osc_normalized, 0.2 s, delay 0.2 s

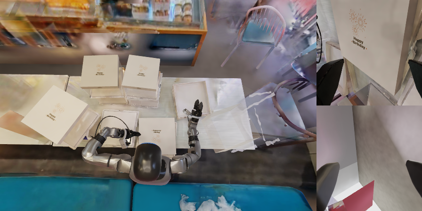R 382 -298 237, 81 -15 57, -57 0 82, 81. L 176 115 138, 3 -71 -70, -1 70 -71, 77. Camera 16 -30 1150, 35 0 -94, 2 -100 1

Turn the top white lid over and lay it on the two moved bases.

[0.000, 0.000, 0.000, 0.000, 0.000, 0.000, -1.00, 0.002, 0.011, 0.015, 0.000, -0.003, 0.009, -0.90]
